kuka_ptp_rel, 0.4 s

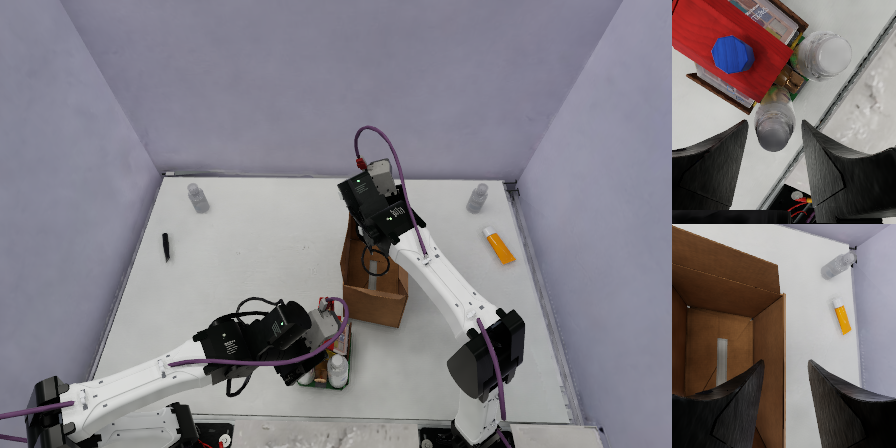R joints 35 107 110 -56 42 11, 421 -154 256, 74 -32 -59, -6 -90 42, 40. L joints -61 71 58 -42 0 -1, 147 49 145, 28 -49 -83, -86 -50 1, 52. Camera -86 -35 980, 56 2 -83, 2 -100 -1

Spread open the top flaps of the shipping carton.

R: GRIP(39.7)
L: PTP_REL {A1 -1.46, A2 -4.04, A3 12.86, A4 -16.18, A5 -0.19, A6 0.50}
L: GRIP(52.1)
